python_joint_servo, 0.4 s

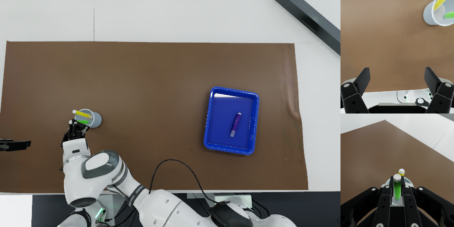R joints 61 44 -1 -71 -63 154 65, 474 366 178, 69 45 -57, 63 -76 17, 16. L joints 23 -28 -10 -132 -5 106 24, 402 515 261, 0 0 -100, -9 -100 0, 86. Camera 442 -23 870, 10 -3 -99, -1 -100 3
right.servo_j([1.058, 0.763, -0.023, -1.243, -1.097, 2.684, 1.138])
right.gripper.move(0.016)
left.servo_j([0.402, -0.486, -0.169, -2.302, -0.091, 1.848, 0.418])
left.gripper.move(0.086)

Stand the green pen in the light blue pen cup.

right.servo_j([1.102, 0.834, -0.083, -1.209, -1.177, 2.725, 1.257])
right.gripper.move(0.000)
